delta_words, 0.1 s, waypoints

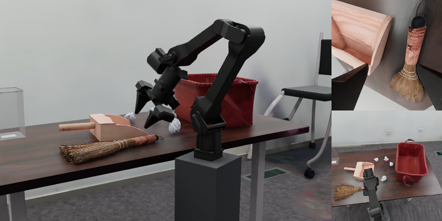R -77 253 1202, -56 82 16, 43 44 -79, 75. Camera 338, 0 19 98, 100 0 0

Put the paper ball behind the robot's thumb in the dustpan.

R left 25 up 32 away 67 tipnear 6 cw 11 tipright 1 open 1
